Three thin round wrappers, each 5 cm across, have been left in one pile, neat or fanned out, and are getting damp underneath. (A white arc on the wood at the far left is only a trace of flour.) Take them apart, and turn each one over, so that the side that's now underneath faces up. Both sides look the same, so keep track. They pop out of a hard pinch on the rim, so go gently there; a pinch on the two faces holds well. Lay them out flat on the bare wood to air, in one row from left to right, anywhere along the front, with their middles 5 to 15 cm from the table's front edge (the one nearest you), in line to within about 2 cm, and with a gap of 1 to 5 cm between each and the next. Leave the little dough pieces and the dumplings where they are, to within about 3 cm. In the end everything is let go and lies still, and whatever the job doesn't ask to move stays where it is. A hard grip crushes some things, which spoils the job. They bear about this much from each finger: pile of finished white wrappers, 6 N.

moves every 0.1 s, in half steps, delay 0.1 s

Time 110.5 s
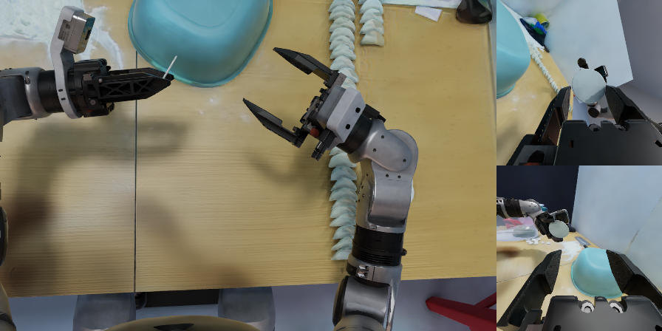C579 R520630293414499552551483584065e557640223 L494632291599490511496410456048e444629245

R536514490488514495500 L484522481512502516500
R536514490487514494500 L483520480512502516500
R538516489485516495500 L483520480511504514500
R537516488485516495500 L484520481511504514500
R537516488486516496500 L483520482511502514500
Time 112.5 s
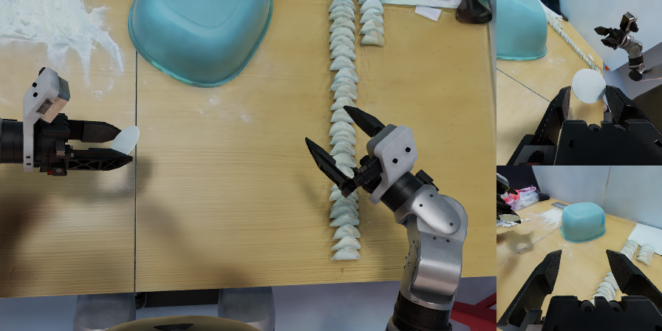C579 R545643283441536572578503563065e565634205 L481649273594534504527435428048e430629229

R542516485487516494500 L478518490514500515500
R542516485484516493500 L477518488513500518500
R544516483484518493500 L476520486515500517500
R544516483484518493500 L476520486515498517500
R544516483486518492500 L477518488515498517500
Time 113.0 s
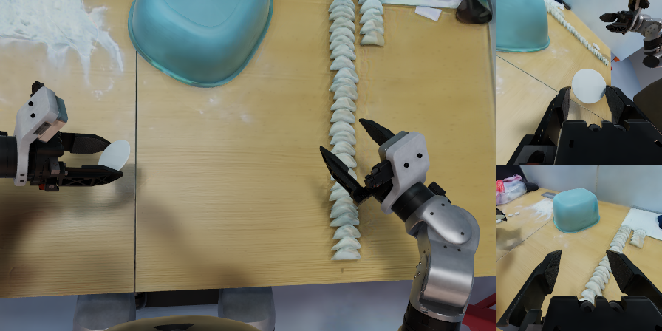C579 R551646280449545573584506555065e566633203 L478653269590543505531445423048e427628224

R542516485486516492500 L478518490515500517500
R544518483486516492500 L477518488513500518500
R545518482484518493500 L474520487513500518500
R545518482484518493500 L474520487513500518500
R545518482484518493500 L475520489515500517500
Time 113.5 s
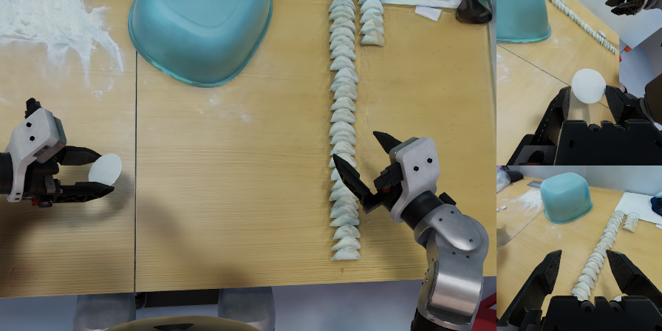C579 R557650278457554573588508546065e567631201 L474657265585553507535455418048e425627219

R544518481486518492500 L475520489515498517500
R544520481486518492500 L475520489516498519500
R546522480485518490500 L475518489514500520500
R547520481485518490500 L475518489514500520500
R549522480483518491500 L475518489513500518500
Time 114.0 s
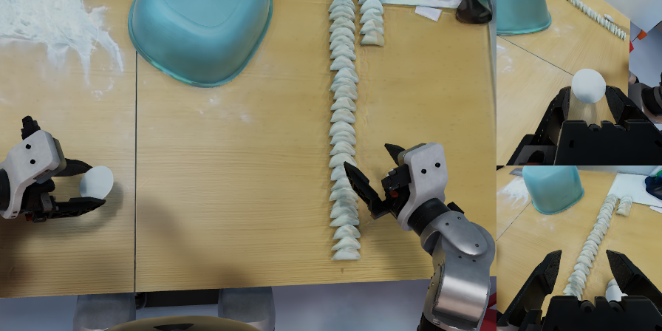C579 R562653275464561571592509539065e568630200 L472661262579561511538466414048e423626214

R542516485489516493500 L480514493510500513500
R544518483488516491500 L480512493510500513500
R545520482488516491500 L476516491511500514500
R548524479485518490500 L474520487513500518500
R550526478485518490500 L475518489513500518500
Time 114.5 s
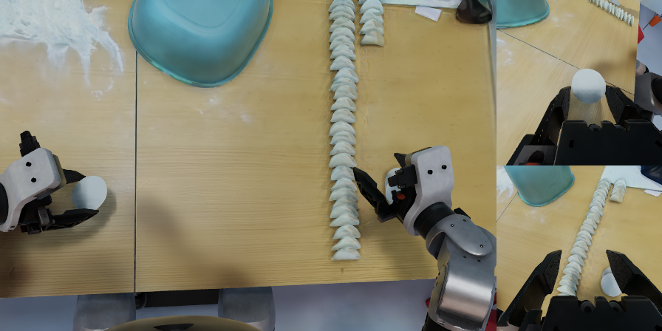C579 R568657273472568568595509530065e569629200 L469665259573567514539476411048e422624210

R548526479485518490500 L475518489513500518500
R544522481486516492500 L479516492511500514500
R542522480486514492500 L479516492511500514500
R542524480485514490500 L479516492512500516500
R543526479485516490500 L477518488511500519500
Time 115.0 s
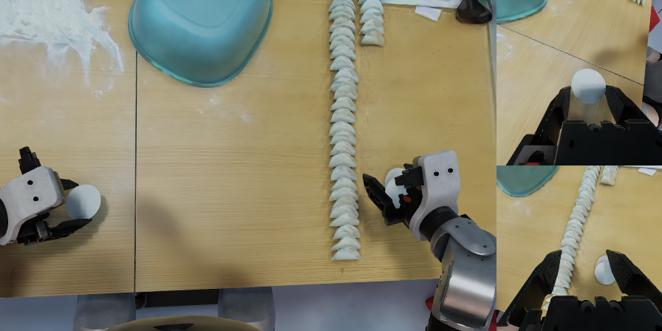C579 R573661270479574564597508523065e569628200 L466668256567572518540486409048e422623205

R543526479485516490500 L478516490511500519500
R542524480488516491500 L479516492510500517500
R542522480488514491500 L479516492509500515500
R536518483490512492500 L480512493507500512500
R535518484490512492500 L484512496505500509500
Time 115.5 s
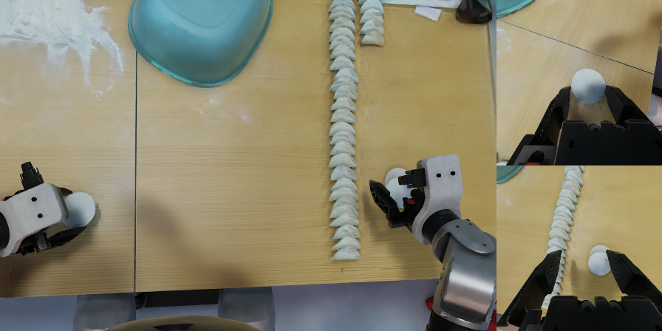C579 R578666268486579559599507515065e570628201 L464671253560577522539495408048e422621202

R533514485491510493500 L487510498503500505500
R533516485491510493500 L486512496
R532514483491510493500 L488514495
R531512486493510492500 L490512494
R530512487493510492500 L490512494
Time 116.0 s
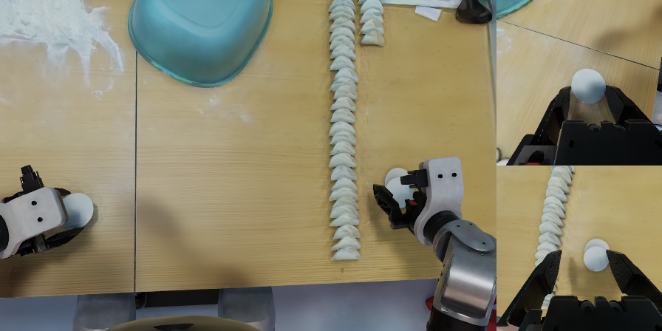C579 R580668267489582556599506511065e570628201 L463672253560577523538498408048e422621202

R529510485493510492500 L488512495
R529510485491508493500 L488512495
R528510484491508493500 L488512495
R527510486493508492500 L490510494
R527508486494508494500 L490510494
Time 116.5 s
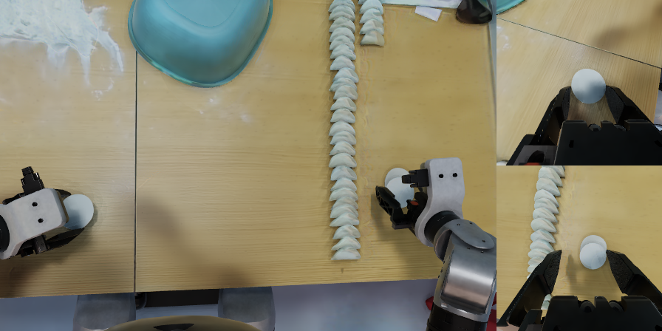C579 R582670266492584554600505508065e570628202 L463673253560577523538498408048e422622202

R527510486494508494500 L490510494
R526510485494508494500 L490512494
R527508486493508492500 L488512495
R527508486494508494500 L488512495
R527510486494508494500 L488510495
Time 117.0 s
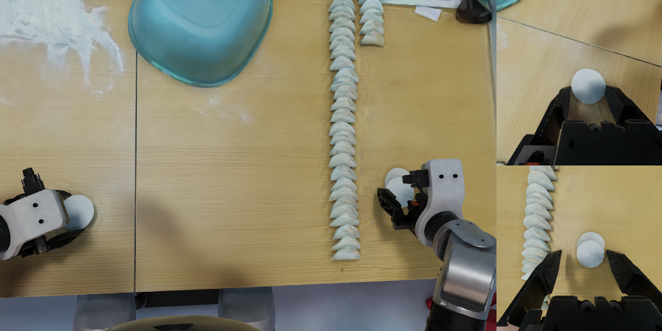C579 R583672265493585552600504506065e570628202 L463674253560577523538498408048e422622201

R527508486494508494500 L491510496
R523504489496506493500 L491508496
R522502490496506493500 L491508496
R522500490496506493500 L489506497
R519500489497504495500 L489506497
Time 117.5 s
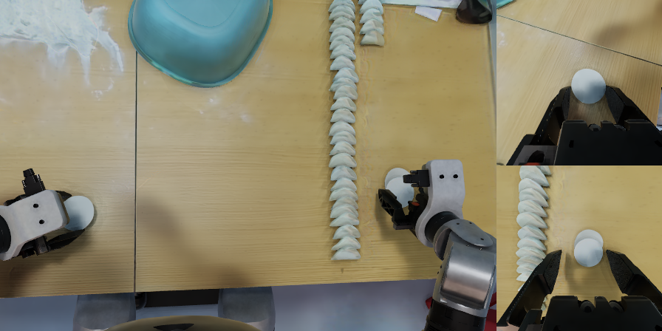C579 R584673265495586551600504504065e570628203 L463674253560577522538498408048e422622201

R519500489499504494500 L492504498
R518500492500504496500 L495502499
R513498495 L497502499
R507498496
hold
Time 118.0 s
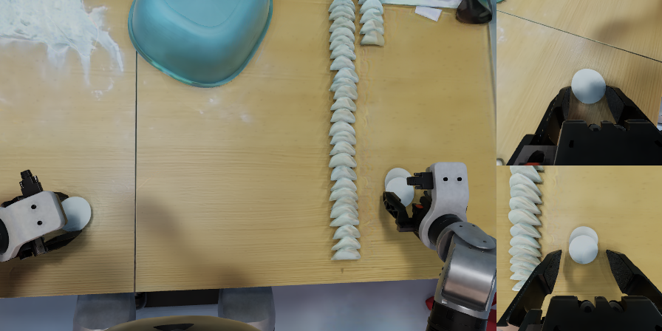C579 R587673263498586550600502502065e570628202 L462675253558578523539498408048e422622201

hold
hold
hold
R498510501 L500500500500500500517
R498518501 L500500500500500500517
R498526501 L500500500500500500511
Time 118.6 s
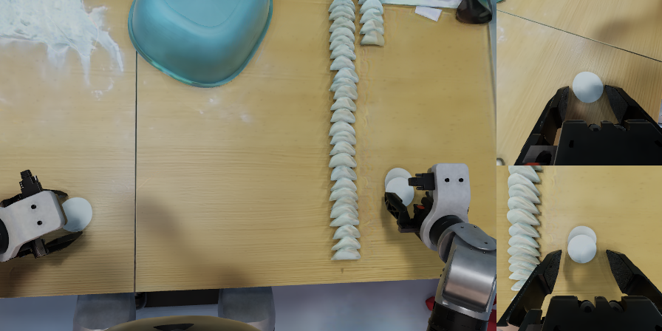C579 R587674263498586550600501502065e570628202 L462675253558578523539498408063e422622201

R497522502
R497518502
R495514503
R495512503 L500494500
R495508503 L500488500
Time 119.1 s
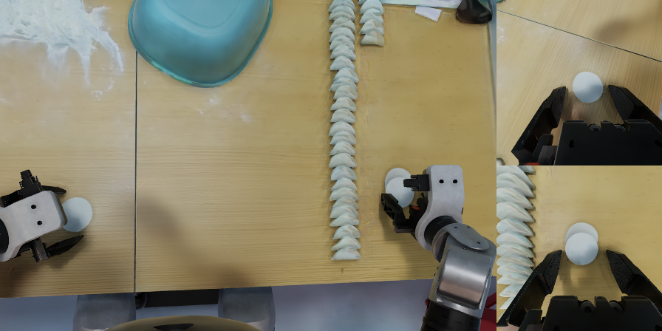C579 R587677263498586550600501502065e569629202 L462675253558578523539498408065e422622201

R496506500 L500484500
R496504500 L502484499
R496504500 L503484498
R496504500 L503484498
L503484498
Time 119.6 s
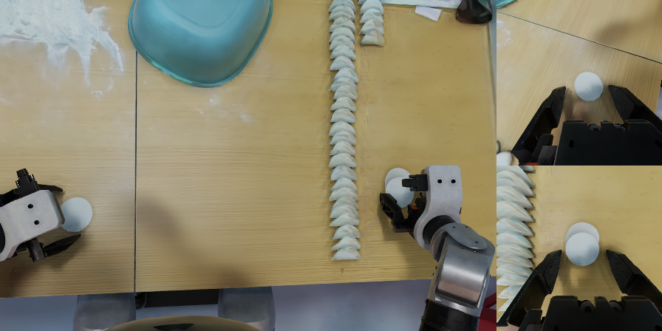C579 R587678263498586550600501502065e569629202 L461673253557578524540499408065e422621201

L503486498
L503486498
L502486499
L503486498
L503486498
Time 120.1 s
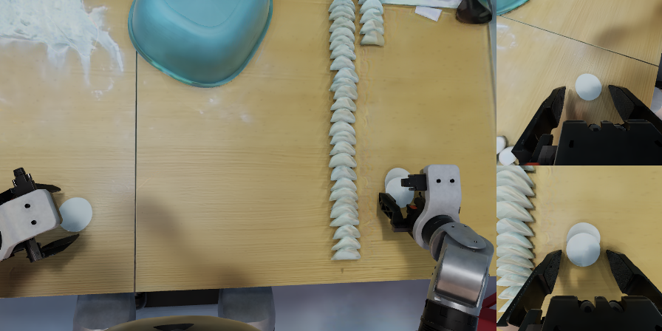C579 R587678263498586550600501502065e569630202 L461670253557578524540499408065e421619200

L503486498
L502486499
L503488498
L503490498
L503494498
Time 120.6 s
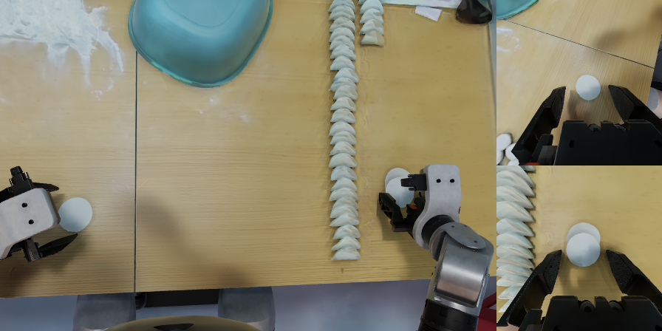C579 R587678263498586550600501502065e569630202 L461668253557578524540499408065e421618200

L503496498
L503498498
L503498498
hold
hold
R501498502
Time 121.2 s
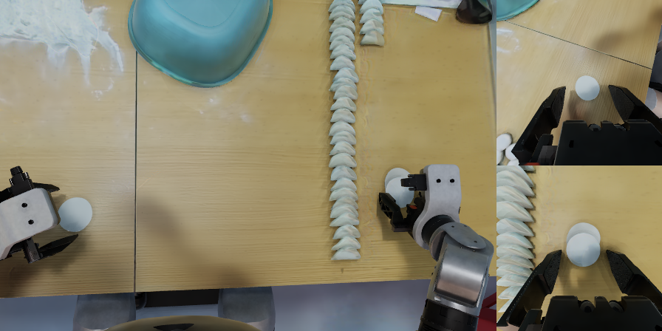C579 R587678263498586550600501502065e569630202 L461668253558578524540498408065e421618200

R500498504
hold
hold
R504498500499500498483
R504498500499500498483
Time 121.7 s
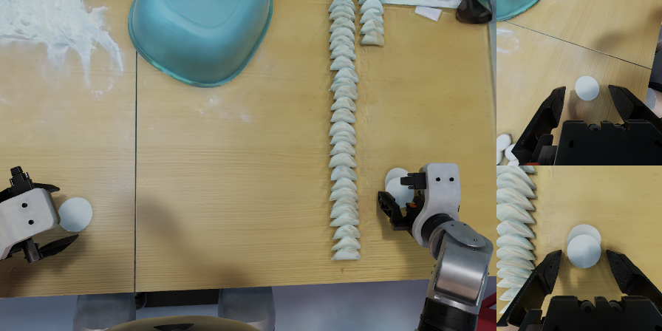C579 R587678264497586550600502502059e569630203 L461667253558578523539498408065e421618200

R503498501499500498489
hold
hold
hold
hold
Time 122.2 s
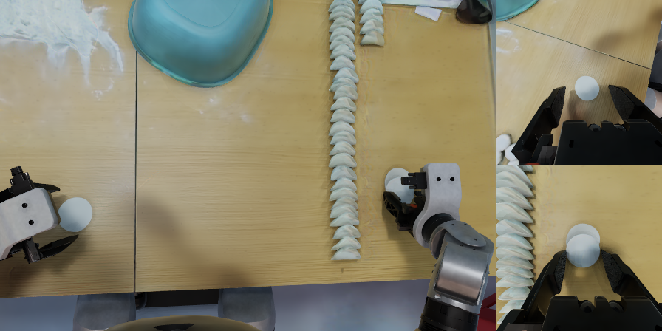C579 R587678264498587550600501502049e569629203 L462667253558578523539498408065e421618200

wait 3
R500492500
R500486500
R497470499
R492456498
R480446498
R470442497
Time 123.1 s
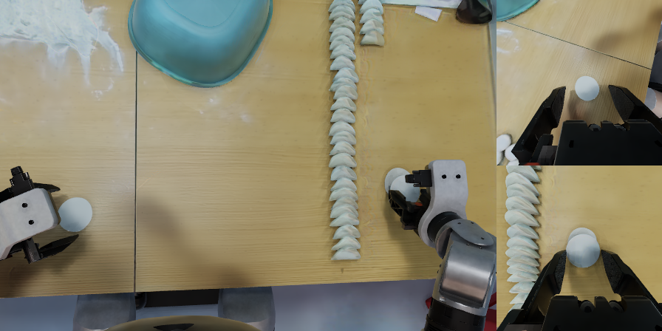C579 R586671264499587550600499503049e570628203 L462667253558578523539498408065e421618200

R477460497
R489480497
R497496499
hold
hold
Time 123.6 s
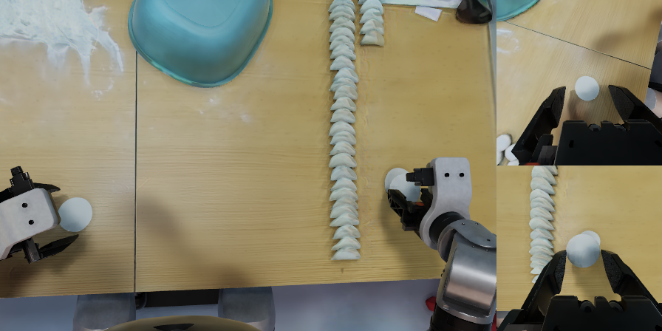C579 R583666264499587549600500503049e571627203 L462667253558578523539498408065e421618201

R489492504505496504500 L506494506495498496500
R478488510510492506500 L509488511492498491500
R471484515513488506500 L513486513489496486500
R469486514516488507500 L512488512486496485500
R470486513513488506500 L512488512486494485500
R470486513513488506500 L512488512486494485500
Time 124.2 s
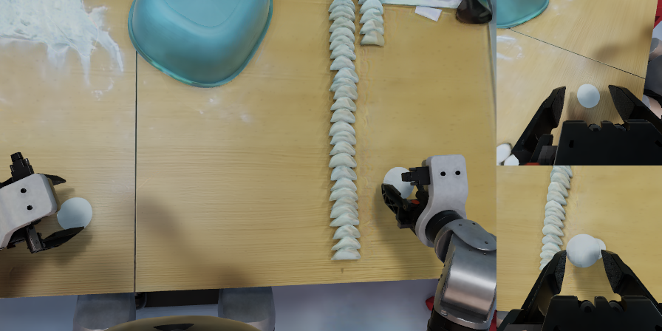C579 R578663267492582556600503509049e570628202 L464664256564574520539490409065e421620205

R471484515513486506500 L512488512486494485500
R469484514516486507500 L513488513486496485500
R469484514515486505500 L513488513486496485500
R470484513513486506500 L513488513486496485500
R470484513513486506500 L513488513486494485500
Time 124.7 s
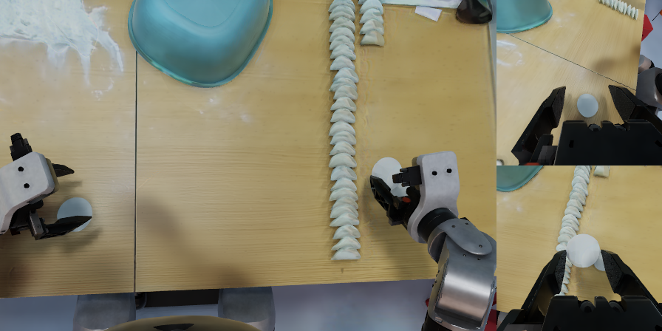C579 R572660270484576563598505520049e569629201 L467661260572568515540478411065e421622210

R468486512514488508500 L513486513486494485500
R468484512514488508500 L514486515488494484500
R468484512513486506500 L514486515488496484500
R470484513513486506500 L512486516488496484500
R467486515515486505500 L512486516486496485500
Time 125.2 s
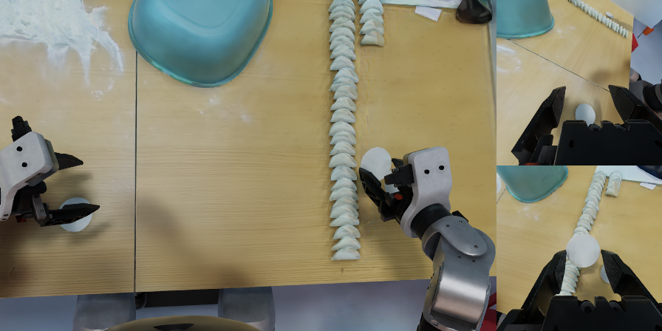C579 R567656273476569568596506528049e568630201 L470658263578562512539468413065e422624214

R464486514514486508500 L514484515486496485500
R463486515514484508500 L514484515486496485500
R464484514514484508500 L514484515488496484500
R463486512513486506500 L512484516488496484500
R465486511513486506500 L513484518488496484500
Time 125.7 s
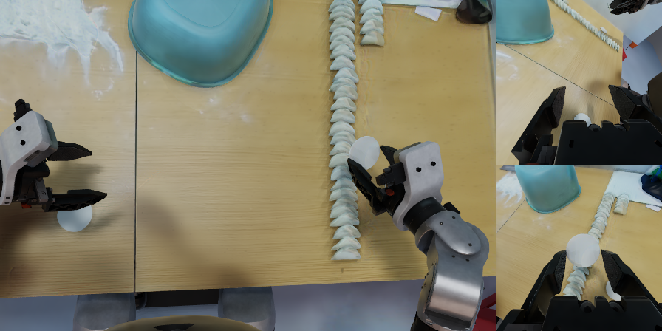C579 R561653276467561572593506537049e567631201 L473654266584554509537457417065e424625219

R463486512514486508500 L513484518488496484500
R461484513514484508500 L515484517488496484500
R461484513514484508500 L515482517488496484500
R463486512511484507500 L515482517488496484500
R465486511512486509500 L515482517488496484500
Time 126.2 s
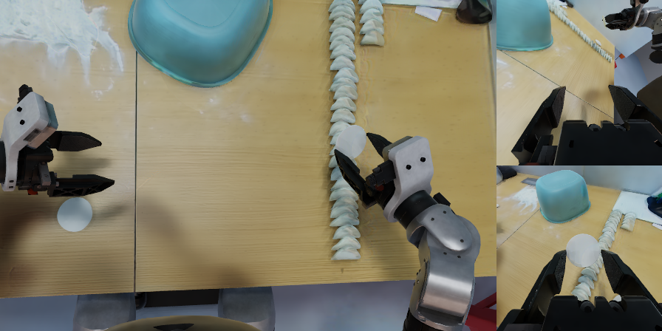C579 R554649279457552574588504547049e565633202 L476651270589544507533446422065e426627223

R466488513512486509500 L515482517488496484500
R463486512514486508500 L515480517488496484500
R463486512514484508500 L516480519488496484500
R465486511513484506500 L515480517488498484500
R466488513513486506500 L515480517488498484500
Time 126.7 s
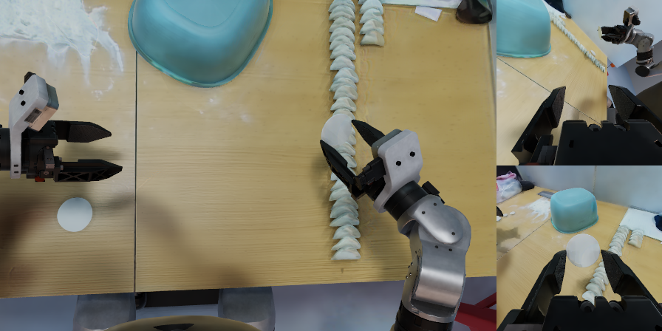C579 R547645282448542574583503556049e564635204 L479648273594535506528437428065e428628228

R466488513511486507500 L515480517488498484500
R465488511511486507500 L516480519490496483500
R466488513513486506500 L516480519490496483500
R467488510513486506500 L516480519490496483500
R465488511513486506500 L514476520490498483500
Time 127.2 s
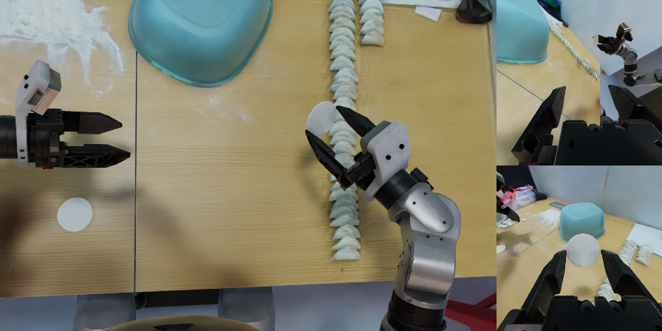C579 R541641285440532573577501563049e563636207 L482645277597525506523428434065e431629231

R465486511513484506500 L516476519490498483500
R465486511513484506500 L516476519490498483500
R465486511513484506500 L517478518490498483500
R465488511513486506500 L516478519490498483500
R465488511513486506500 L516476519490498483500
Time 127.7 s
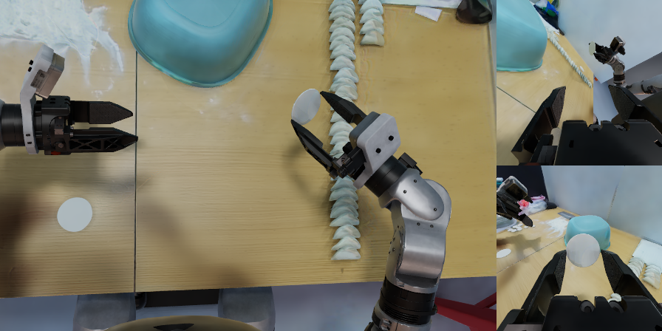C579 R536638288433524570571497570049e562637211 L484642280599516507517422440065e434630235

R465488511513486506500 L516476519490498483500
R465486511513484506500 L516474519490498483500
R462486511513484506500 L516474519490498483500
R464486510513484506500 L516474519490498483500
R464488510513484506500 L516476519490498483500
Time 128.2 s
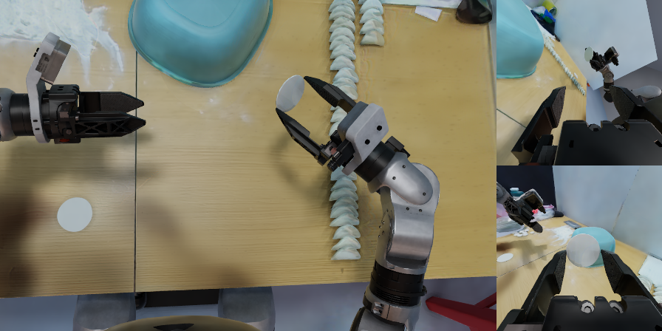C579 R529634291425513565564492576049e560639216 L487638284600505508508415447065e437630239

R464486510513484506500 L517476520490498483500
R462486511513484506500 L517474520490498483500
R462486511515484505500 L518474519490498483500
R462486511512484505500 L517474518491498485500
R461486509512484505500 L517474518493498483500
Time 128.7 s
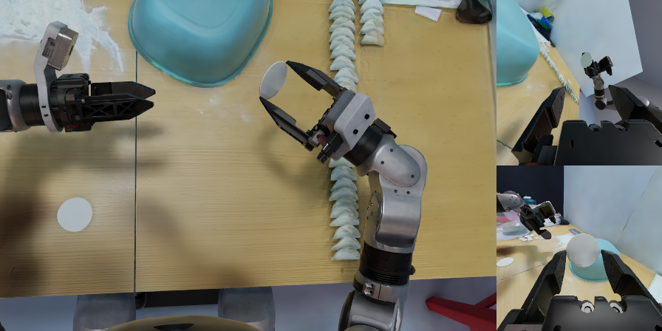C579 R523631293419505558557486581049e557640221 L490635288599495511500411455065e441630242

R461486509513484506500 L516472519492498482500
R461486509515484505500 L517472518492498482500
R461484509515484505500 L517472518490498483500
R461484509515484505500 L517474518490500483500
R461484509513484506500 L517472518492500482500
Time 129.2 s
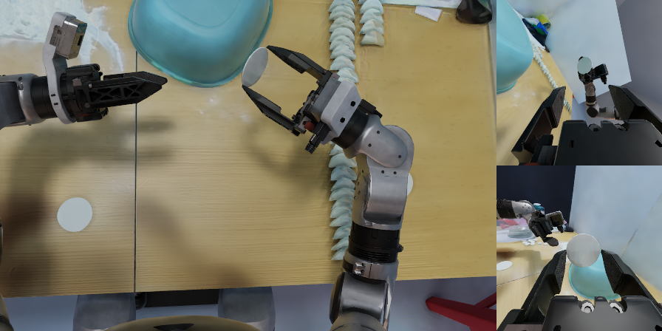C579 R517628296414496550550480584049e555640227 L493632292598485514492408461065e444630244

R463486508513484506500 L517474518493500483500
R465486507512484505500 L518474515493500483500
R466488506512486505500 L515476514494500485500
R466488506511486503500 L516476511495500487500
R467488503511486503500 L515478510496500489500
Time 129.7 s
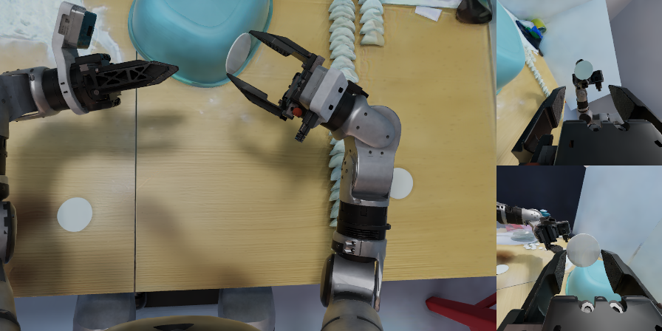C579 R512625298410490543544475586049e552639232 L495629295596477517483407467065e447629247

R473490502508488502500 L514478508497500490500
R475490501508490502500 L512478509497500490500
R475490501508490502500 L514478508497502490500
R472488500509490504500 L513480506497502490500
R473490502506490503500 L513482506498502492500
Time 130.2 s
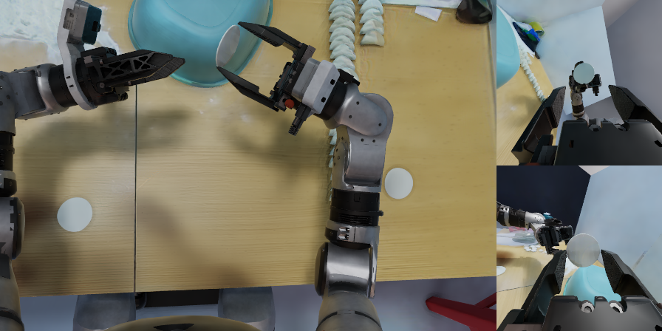C579 R509624299409486538541471587049e550638236 L496627297594472520479407471065e449629248

R475490501506490503500 L512482505498502492500
R477490500507490500500 L512480505500502493500
R476490498508490502500 L512480505500502493500
R476490498507490500500 L514480504500502493500
R476490498506490503500 L514482504498502492500
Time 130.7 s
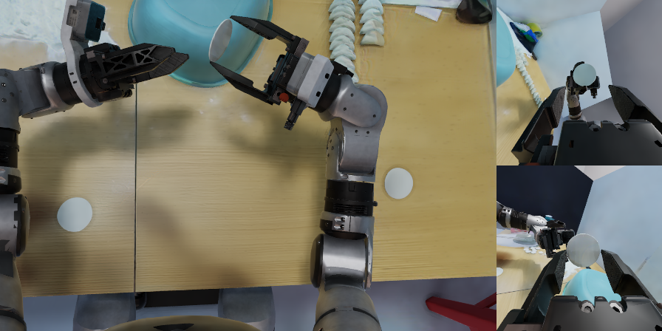C579 R507622300408484535538469587049e548637238 L497626298593470522476407473065e450628249

R477490500505490501500 L512482505498502492500
R477490500506490503500 L512482505499504494500
R477488500508492502500 L512480505500504493500
R476490498508492502500 L514482504500504493500
R476488498507490500500 L515486503499502494500
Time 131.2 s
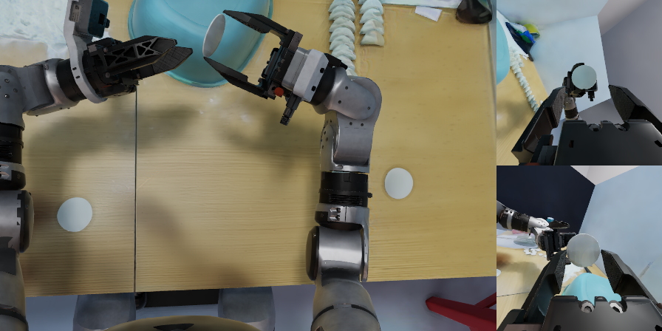C579 R505622301407481532536467587049e547636241 L498625299591466523472407475065e451628250

R476490498505490501500 L514486501
R479492496504492500500 L512484500
R484494496503494501500 L508486498
R485492495504494500500 L510488497
R485492495504494500500 L510488497
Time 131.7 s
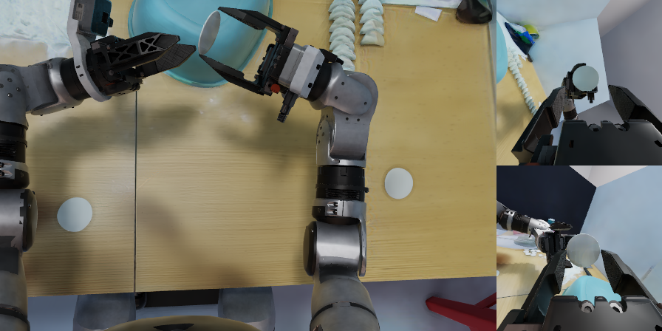C579 R504621302407481530535466587049e546636242 L498624300591466524471407476065e452628250

R485492495504494500500 L510488497
R488494495 L508490498
R492496498 L506494499
R495496499 L504496500
hold
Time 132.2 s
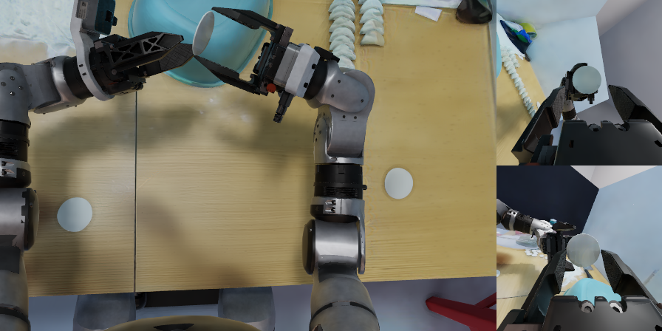C579 R502620301406481527533464588049e545635242 L500623300591464522470408475065e452627250

hold
hold
hold
L507498500
L514496504
L516492504
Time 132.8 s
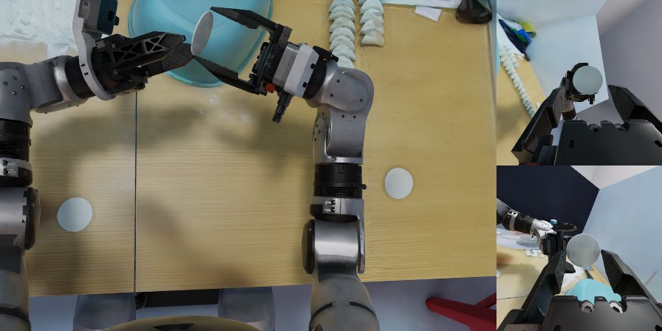C579 R502620301406481527532464588049e545635242 L501623300591465522470408476065e453627250

L513490506
L512494505
L514494504
L511494503
L506494503
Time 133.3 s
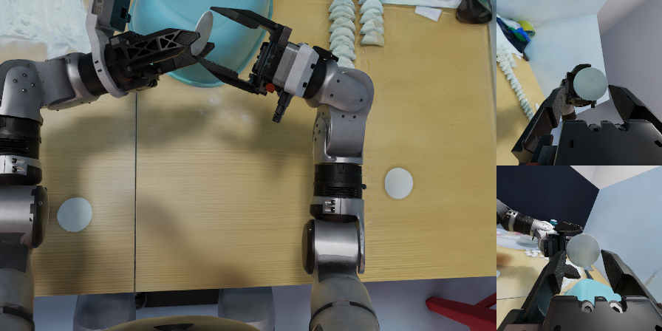C579 R502620301406480527532464588049e545635242 L504622300591465522470408476065e455627251

L501494502
L498496501502500499483
L498498501500500500483
L500498500500500500490
hold
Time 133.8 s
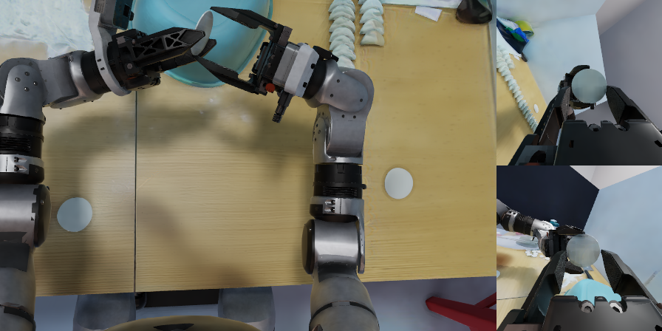C579 R502620301406480527532465588049e545635242 L504621301591464522470408475050e455627251

hold
hold
hold
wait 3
R500500500500500500517
R500500500500500500517
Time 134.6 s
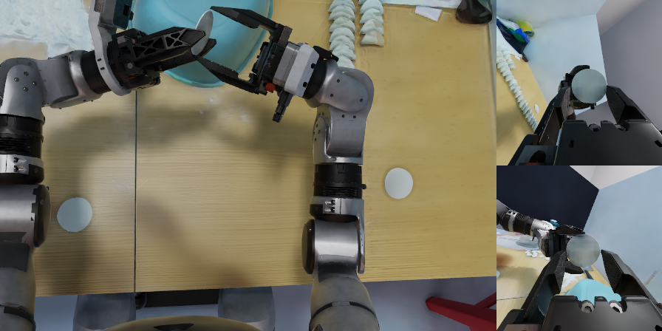C579 R502620301406480527532465588055e545635242 L505621301591465522470408475050e455627251

R501500502500502500511
hold
hold
hold
hold
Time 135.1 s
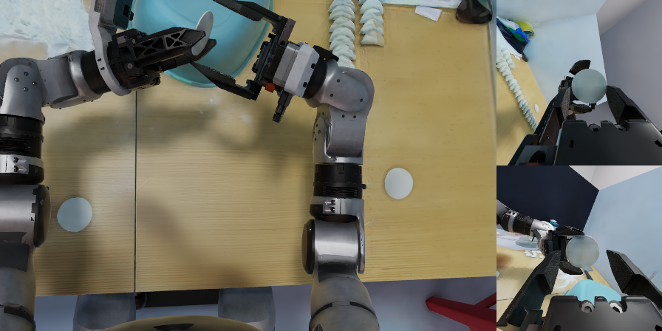C579 R502620301406480527533464587065e546636242 L504621301591465522470408475050e455627251

R511502496 L495502503
R522500490 L490502506
R523498489 L490506506
R527500491496504500500 L494514497505500509500
R529508490490508499500 L495520487508502514500
R533514490486512496500 L494520482513504518500
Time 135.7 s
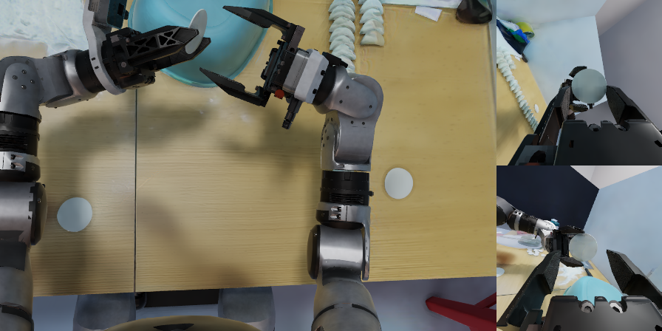C579 R505621299406482528533466588065e548636240 L503622301591464522470408475050e454626251

R532512491486514496500 L493522481511504519500
R532510491489514497500 L493524481511504519500
R533510492489514497500 L493524481511504519500
R533512492488514495500 L493524481512504521500
R534512491486514496500 L493524481514502520500
